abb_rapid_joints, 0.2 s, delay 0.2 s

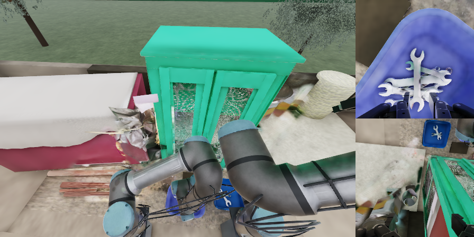R joints 1 -115 75 -52 -61 -89, 267 -529 996, 49 -1 -87, -1 100 -2, 88. L joints 14 -25 128 -185 -92 -195, 210 -14 111, -6 12 -99, -87 -49 0, 34. Camera -83 63 1327, 68 0 -73, 0 -100 0
T_ROB_R: MoveAbsJ [0.6,-114.8,75.4,-51.7,-60.8,-89.4], vmax, fine, tool0;
T_ROB_R: g_MoveTo 87.6;
T_ROB_L: MoveAbsJ [14.3,-24.8,127.9,-185.3,-91.8,-195.1], vmax, fine, tool0;
T_ROB_L: g_MoveTo 34.2;

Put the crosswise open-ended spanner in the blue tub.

T_ROB_L: MoveAbsJ [15.3,-18.1,123.3,-187.7,-92.8,-194.0], vmax, fine, tool0;
T_ROB_L: g_MoveTo 34.4;
